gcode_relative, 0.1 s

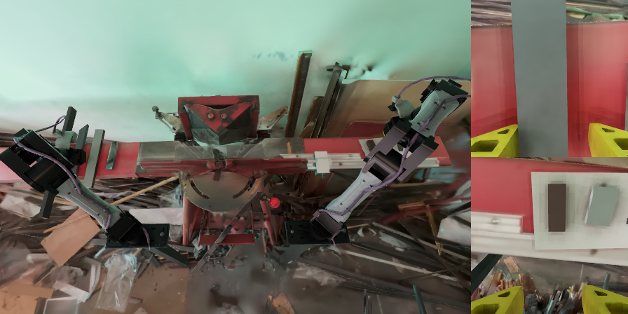R 290 -585 160, 16 3 -99, 12 -99 -1, 36. L 307 601 18, 40 -2 -92, 0 -100 2, 42. Camera -183 -44 919, 47 1 -88, -2 -100 -2

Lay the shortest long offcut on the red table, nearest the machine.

T1 G91 G1 X0.0 Y0.0 Z0.0 A0.0 B0.0 C0.0 S36.7
T2 G91 G1 X-0.1 Y-0.7 Z11.8 A-0.1 B0.1 C0.0 S42.5
